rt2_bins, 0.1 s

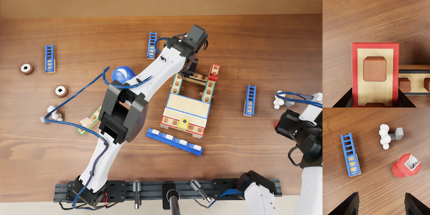R 201 -363 194, 51 -28 -82, -47 -88 1, 47. L 451 -62 65, 32 -9 -94, -31 -95 -1, 31. Camera 61 29 780, 30 -1 -95, -2 -100 0

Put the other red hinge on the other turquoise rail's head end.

0 128 128 128 128 128 128 125 128 127 128 128 128 128 255
